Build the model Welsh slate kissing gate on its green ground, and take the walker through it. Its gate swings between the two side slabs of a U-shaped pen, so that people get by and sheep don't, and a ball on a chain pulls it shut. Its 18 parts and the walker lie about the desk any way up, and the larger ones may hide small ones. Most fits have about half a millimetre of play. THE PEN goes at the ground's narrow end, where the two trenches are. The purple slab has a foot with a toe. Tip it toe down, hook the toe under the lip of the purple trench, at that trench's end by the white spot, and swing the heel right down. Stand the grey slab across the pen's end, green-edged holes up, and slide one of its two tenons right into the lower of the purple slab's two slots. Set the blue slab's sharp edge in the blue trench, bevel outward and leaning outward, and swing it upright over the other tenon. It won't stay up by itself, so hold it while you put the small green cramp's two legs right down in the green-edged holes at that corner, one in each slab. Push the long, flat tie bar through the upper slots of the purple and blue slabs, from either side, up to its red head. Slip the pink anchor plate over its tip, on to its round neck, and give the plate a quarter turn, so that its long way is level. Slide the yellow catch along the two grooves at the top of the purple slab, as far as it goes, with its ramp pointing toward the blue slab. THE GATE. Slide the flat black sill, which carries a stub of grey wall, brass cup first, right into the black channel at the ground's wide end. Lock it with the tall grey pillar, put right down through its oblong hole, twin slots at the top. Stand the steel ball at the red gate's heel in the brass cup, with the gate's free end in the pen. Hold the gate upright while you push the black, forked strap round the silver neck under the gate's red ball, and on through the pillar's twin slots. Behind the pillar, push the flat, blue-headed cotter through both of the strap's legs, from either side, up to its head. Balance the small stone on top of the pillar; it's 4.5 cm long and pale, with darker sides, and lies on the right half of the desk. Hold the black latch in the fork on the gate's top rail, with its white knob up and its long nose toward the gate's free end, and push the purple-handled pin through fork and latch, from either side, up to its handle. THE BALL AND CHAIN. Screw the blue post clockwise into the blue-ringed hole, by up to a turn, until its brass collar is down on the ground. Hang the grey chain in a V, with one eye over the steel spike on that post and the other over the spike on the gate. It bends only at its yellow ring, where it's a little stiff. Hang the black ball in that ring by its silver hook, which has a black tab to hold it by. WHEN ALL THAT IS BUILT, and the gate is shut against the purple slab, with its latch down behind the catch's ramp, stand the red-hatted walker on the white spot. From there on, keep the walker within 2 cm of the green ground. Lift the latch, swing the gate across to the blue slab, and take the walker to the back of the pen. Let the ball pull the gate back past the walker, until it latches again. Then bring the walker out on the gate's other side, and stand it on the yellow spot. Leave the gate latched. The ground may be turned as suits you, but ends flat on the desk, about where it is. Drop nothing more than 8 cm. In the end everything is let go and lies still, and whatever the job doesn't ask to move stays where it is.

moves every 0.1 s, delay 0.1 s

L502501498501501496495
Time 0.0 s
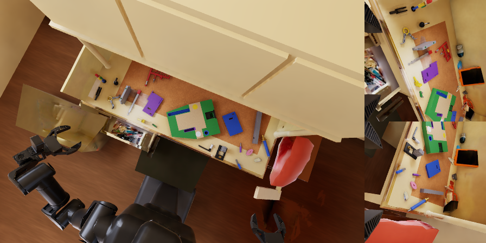C583 R599728170501557582600502497095e547733076 L372730263563559550564498423095e364735166

L503503496501502491495
L504505495501503486500e504503492
L506504495501503483500e503502490
L506508494499503485500
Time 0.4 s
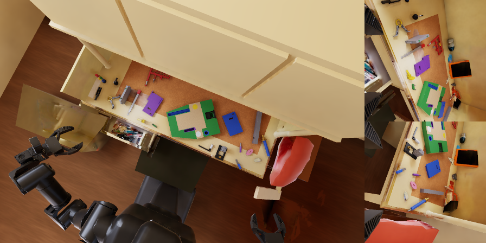C583 R599728170501557582600502497095e547733076 L374731262574547548559490420090e365736165

L509509495498503487500
L510508497498503488500e500499493
L510507499498502491500e495494491
L510510498496502494500
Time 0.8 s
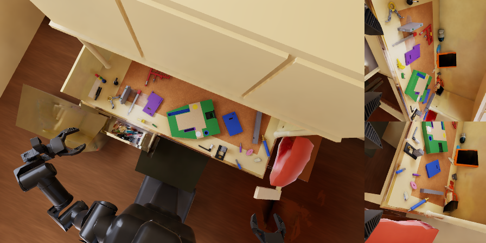C583 R599728170501557582600502497095e547733076 L378734260583533544553478418090e366737163

L512509499496503494500
L512508500496502494500e495494496
L513507500496502494500e493492495
L507508498496502497500
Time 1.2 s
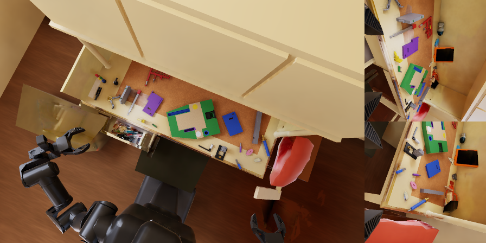C583 R599728170501557582600502497095e547733076 L383736260588527540547469418090e365736161

L507507501497501498500
L510506503497501499500
L513506503496502499500e493493500
L514506503496502498500e492492500
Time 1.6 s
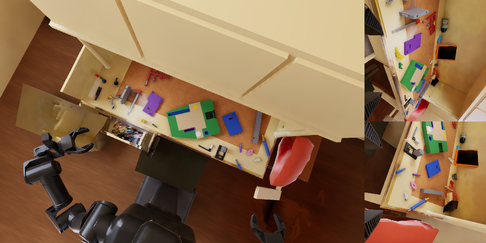C583 R599728170501557582600502497095e547733076 L387739261589526537545464418090e364735161

L512509502496502499500
L512508502496502499500
L513507503496502499500
L511505503497501499500
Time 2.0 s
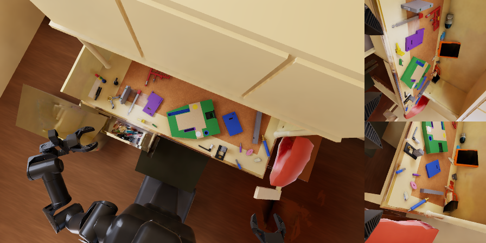C583 R599728170501557582600502497095e547733076 L392742262590526533542458419090e363733162

L511504503498501500500
L512505505497501501500
L513505506497502501500e495496507
L513504505497502501500
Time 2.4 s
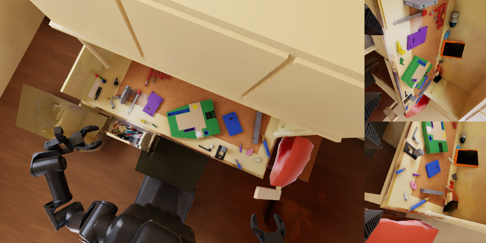C583 R599728170501557582600502497095e547733076 L397744263591528531541455421090e362733164

L512507504497501501500
L513506504497501501500
L513505505497502501500
L513504505497502502500
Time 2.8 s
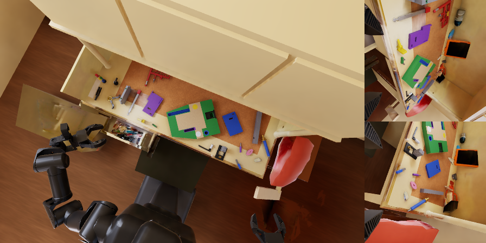C583 R599728170501557582600502497095e547733076 L402747265591531528540452422090e361732167

L512505506497501502500
L513504506498501502500
L513504507498501503500
L513504507497501503500
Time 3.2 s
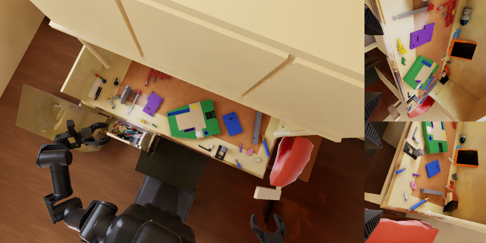C583 R599728170501557582600502497095e547733076 L406749268590535525541450424090e361732171

L513504506497501503500
L513504506498501503500
L513504507498501502500
L512504506498501502500
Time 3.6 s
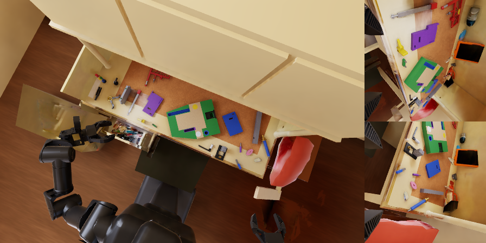C583 R599728170501557582600502497095e547733076 L411751270589540523542449425090e361732175

L511504507498500503500
L512503507498500504500
L513503507498501504500
L513503508498501504500
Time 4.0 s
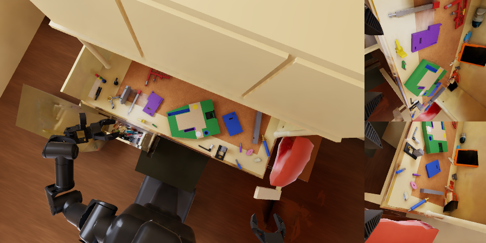C583 R599728170501557582600502497095e547733076 L416753273587545522545448427090e361731180

L512503508498500504500
L512503508498500504500
L513503507498501504500
L511503507499501503500
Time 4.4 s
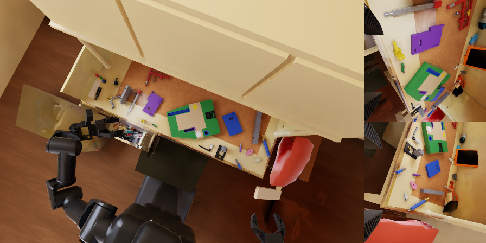C583 R599728170501557582600502497095e547733076 L421755276584551520548449429090e362731186

L510503507499500504500
L511504508498499505500
L513502509499500505500
L513502508499500504500
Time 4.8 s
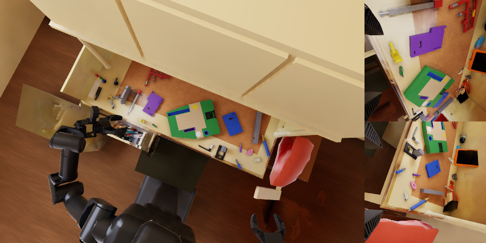C583 R599728170501557582600502497095e547733076 L425757279580557519551450430090e363730192

L512503508499500504500
L511503509498500505500e500490517
L511503509498500505500e499488519
L506502506499500504500
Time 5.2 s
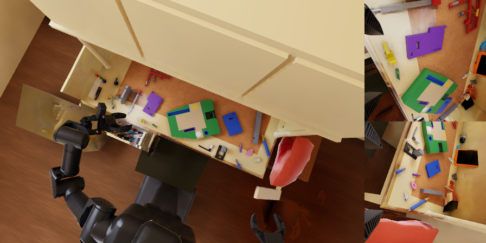C583 R599728170501557582600502497095e547733076 L430759282576562518555452431090e364729199

L508502505499500504500
L509502508499499505500
L511502510499499505500
L512502510499500505500e504490518
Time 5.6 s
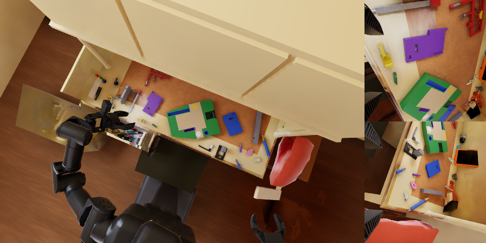C583 R599728170501557582600502497095e547733076 L433760285571568517559455433090e366727205

L512502509499500506500e503488518
L509503510500499507500
L508501506500500503500
L509501506499499503500
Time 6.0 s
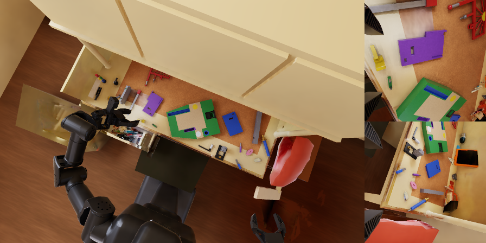C583 R599728170501557582600502497095e547733076 L437762289565574517563459434090e369724212

L508503509499498506500e509493517
L513502510500499507500e506486519
L509502512500499507500
L510502510499499507500
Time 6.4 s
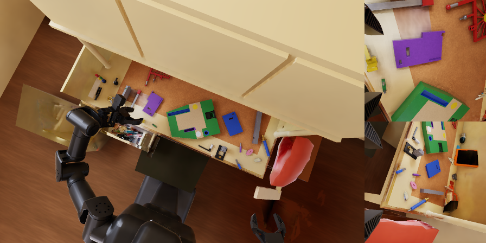C583 R599728170501557582600502497095e547733076 L441764292558579517568464435090e372722218

L507501506499499505500
L505502508500498506500
L507503510500497508500
L510503510500498508500
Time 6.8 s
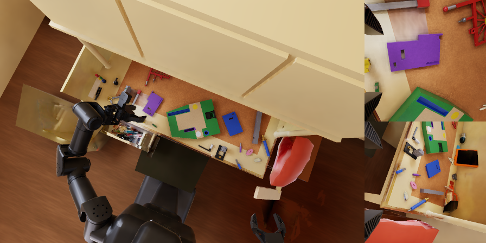C583 R599728170501557582600502497095e547733076 L444765295550585518572471438090e376718224

L510503510500498508500
L507502507500499505500
L506502506500499506500
L506503508500497508500e513489513
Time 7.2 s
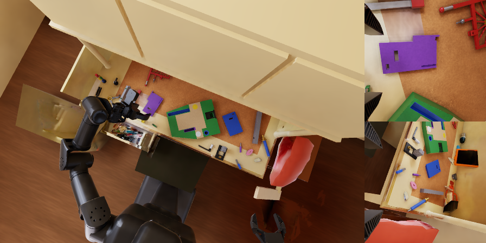C583 R599728170501557582600502497095e547733076 L447766298541589519577478440090e381714230

L508503508500497508500
L506503508500498507500
L506502505500499505500
L505502505500498505500e506487509
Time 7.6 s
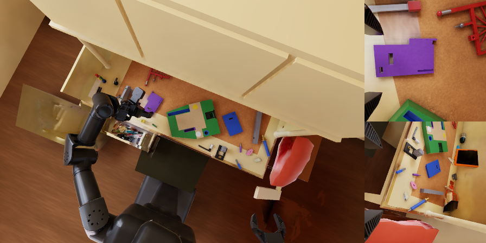C583 R599728170501557582600502497095e547733076 L450768301530593521581487442090e387712235

L504503505500498506500e505484509
L500503506501498507500
L502502505500498506500
L504502504500498505500
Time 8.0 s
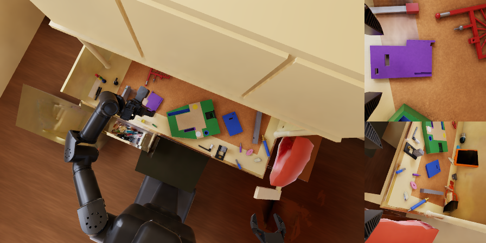C583 R599728170501557582600502497095e547733076 L451769303521595522583494445090e390708238

L504501504500498504500e505487506
L503502503e500486505
L499501504
L499502503501500502500
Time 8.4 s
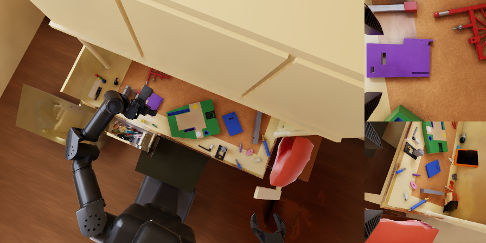C583 R599728170501557582600502497095e547733076 L453770304517596522584497446090e392704240

L501502503
L502502503e500491502
L502502502e499489503
L499501503
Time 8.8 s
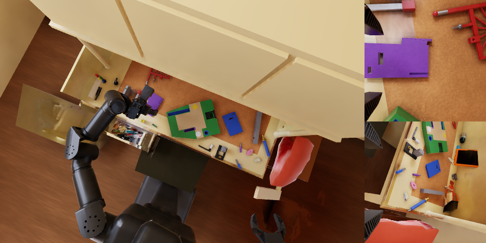C583 R599728170501557582600502497095e547733076 L453771305516596522584498446090e393703241

L501502502500499501500
L501502503
L502502502
L501502502e501492502
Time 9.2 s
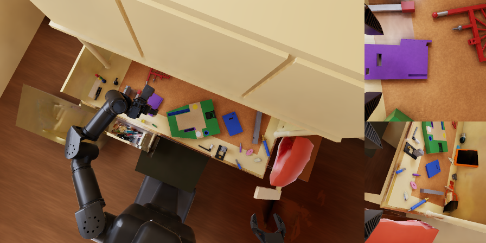C583 R599728170501557582600502497095e547733076 L453772306515596522585499447090e393702241

L502502502500500501500e501490503
L499500503
L500500502
hold
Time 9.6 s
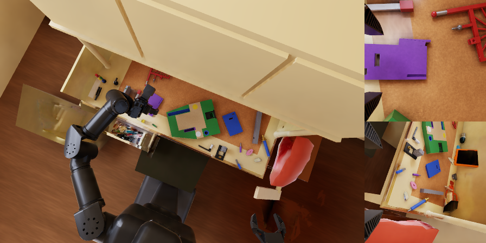C583 R599728170501557582600502497095e547733076 L454773306514597522585500447090e394700242

hold
hold
L501504501
L501508502
L501511501
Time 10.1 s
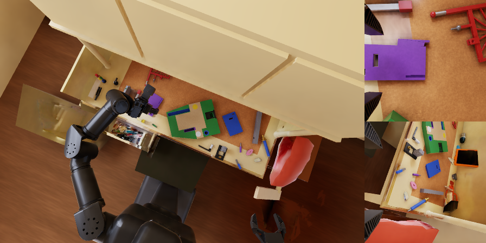C583 R599728170501557582600502497095e547733076 L454773307514596523585500447090e394700242

L500511500
L500510500
L500508500
L500507500e502495502
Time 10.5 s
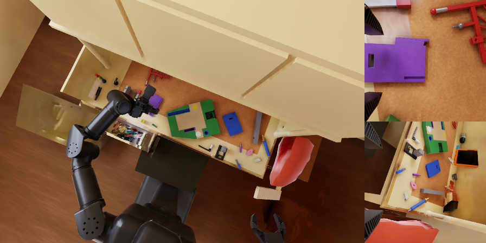C583 R599728170501557582600502497095e547733076 L454777307514596523585500447090e395701242

L500507500e502494502
L498504502499500501500
L500504502
L501504502
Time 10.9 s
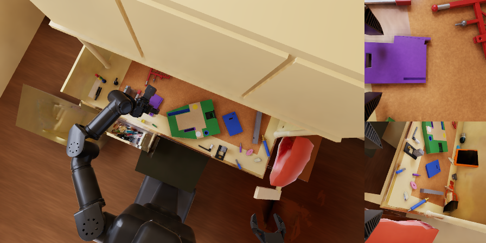C583 R599728170501557582600502497095e547733076 L454780308514597521585500447090e396700242

L500504501
L500504500
L500504500
L500504499
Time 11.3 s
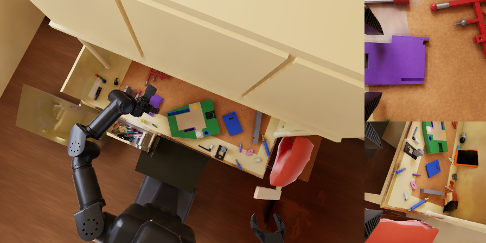C583 R599728170501557582600502497095e547733076 L454781308514597521585500447090e397700243

L500504500
L500505500
L501505500
L501505499
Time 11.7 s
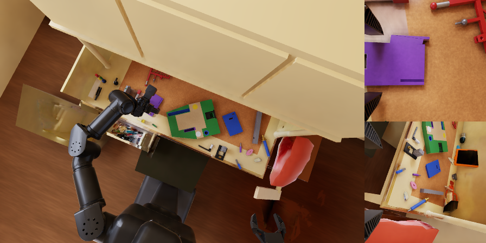C583 R599728170501557582600502497095e547733076 L454782309514597521585500447090e397700243

L500504499
L500504500
L501504500
L501504500e500496501
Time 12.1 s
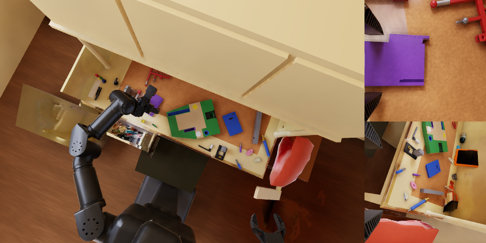C583 R599728170501557582600502497095e547733076 L455783309514597521585500447090e398701243

L500503500500500500460e499496501
L498500501500500500460
L499499500500500500460
L499501497499500500460
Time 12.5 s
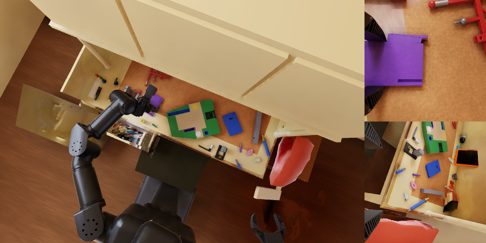C583 R599728170501557582600502497095e547733076 L455783309514597522585499447072e398699243

L499500498500500500460
L499501498500500500460
hold
hold
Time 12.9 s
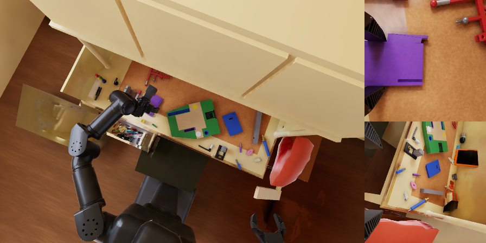C583 R599728170501557582600502497095e547733076 L455783309514597522585499447072e397699243

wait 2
L499495499
L500488499
L500489501
L502486503
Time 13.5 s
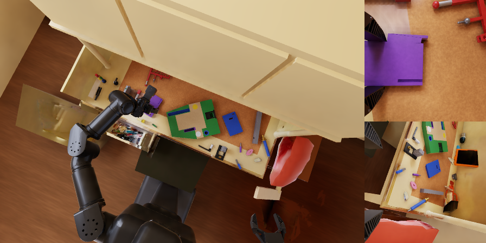C583 R599728170501557582600502497095e547733076 L454782308514597521585499447072e397699243

L500485502
L501482503
L501485503
L502485502
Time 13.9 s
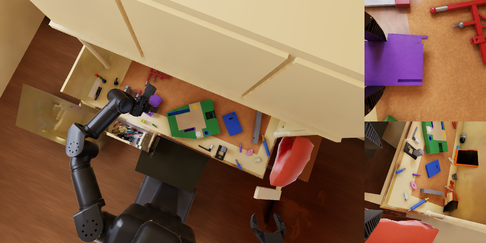C583 R599728170501557582600502497095e547733076 L454777308514597521585499447072e396697243

L501484502
L501488503
L500494502
L500497501
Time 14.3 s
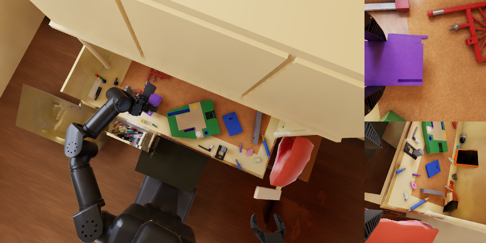C583 R599728170501557582600502497095e547733076 L455773308514597521585499447072e396695243

L500498501
L501498501
L501498501
L501498501
L501498501
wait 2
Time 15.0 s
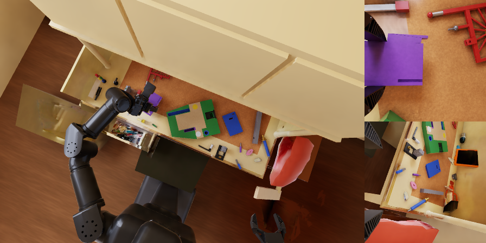C583 R599728170501557582600502497095e547733076 L454772308514597521585499447072e396695243

hold
hold
R497500503501496498460 L504498496498502497490
R495500505501493496460 L508497492497503493490
R495502504501493496460 L509495491498503492490
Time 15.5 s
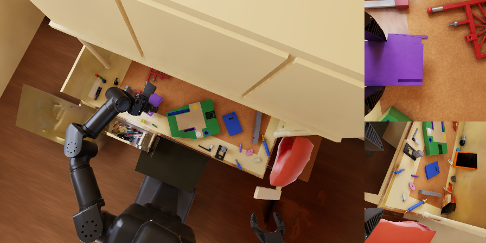C583 R598728171499556583600500501083e546732076 L456772307518597519584495446072e396695243

R496502503501493497460 L508497490498503493490
R496503503501494497471 L509498489498503494490
R496502503501494497481 L509498490498502494490
R496502502500494498491 L508498491498502494490
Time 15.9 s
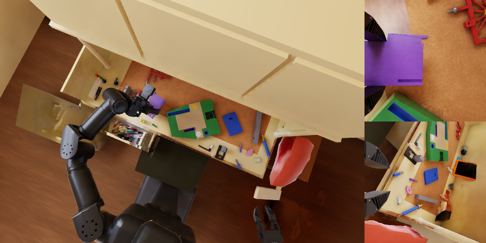C583 R596728173494555583599494511036e545732074 L460770303528595515580485442072e392695242

R498502502500495498500 L508498490498502495490
R497501503501496497500 L508497490498501496490
R496501503501496498500 L510497489498501496490e495496498
R496502503500496498500 L509498490499502496490e494496498
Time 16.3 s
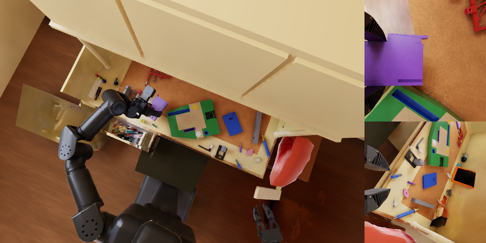C583 R595728174490554583598490518030e545731074 L464768299536593512578478441072e390696241

R497502503500496498500 L508497490499502497490
R496501503500495498500 L508496490499502496490
R497501503500496498500 L509497490498502496490
R498501503500497498500 L506499492499501497490
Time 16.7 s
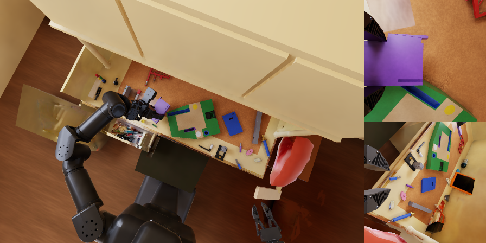C583 R593728176487554583596486524030e545731074 L468766295541591509574472439072e388695240

R497501503501496498500 L508498491499501497490
R496501504501496498500 L509498489498501497490
R495502504500496498500 L509497489498501497490
R495501504500496498500 L509497490499501496490
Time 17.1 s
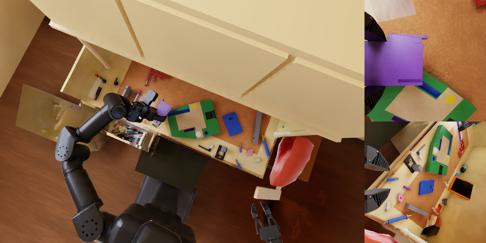C583 R592728177484553583594483529030e545731074 L472765291545589507572468439072e387695240

R495501505500495498500 L509497490499501496490
R496501505501495497500 L509498488499502497490
R496501504501496497500 L509497489499502497490
R497501503500497499500 L507498491498501497490
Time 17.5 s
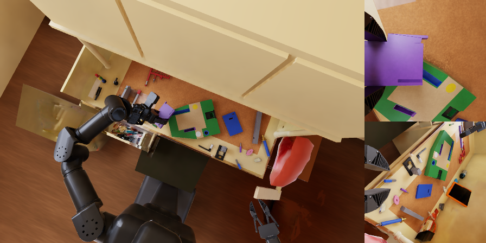C583 R589728179481553582591479535030e546731074 L476763287550587505569464437072e386696239

R496501504500497499500 L507498492498500497490
R495500505501496497500 L509498490499501497490
R494500506501495497500 L510497489499501497490
R494500506501495498500 L509497489499501497490
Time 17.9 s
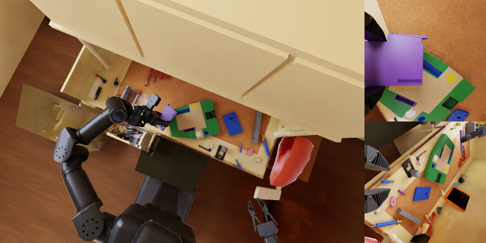C583 R587729181478553582588476540030e547731075 L479762283553584502567460437072e385697239

R495500506501496498500 L508497490499501497490
R495501506501496498500 L509497489498502497490
R495500506501496497500 L510497489498502496490
R496500505500496498500e505496499 L508498490499501497490
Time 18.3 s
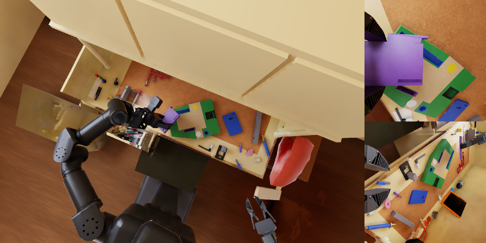C583 R585729183474553581585472545030e548731075 L483760280557582500563456437072e384697238

R495500506500496498500e506496499 L508498490499501497490
R494501506500496498500 L509497490499501497490
R493501506501496498500 L509497489499501497490
R494501507501496497500 L509497489499501497490e500508498
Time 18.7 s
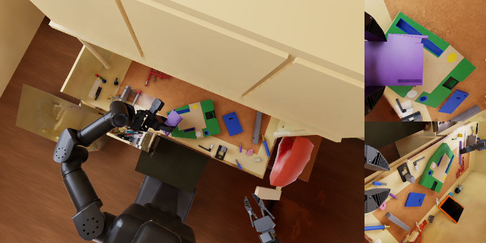C583 R583729186471553580581470550030e550730075 L487758276561579498560452436072e384698238

R494500507501496497500 L509497489498501497490e500508498
R494500507501495497500 L510497488498502496490
R494500507501495497500 L510497488498502497490
R495500506500497498500 L508498491499501498490
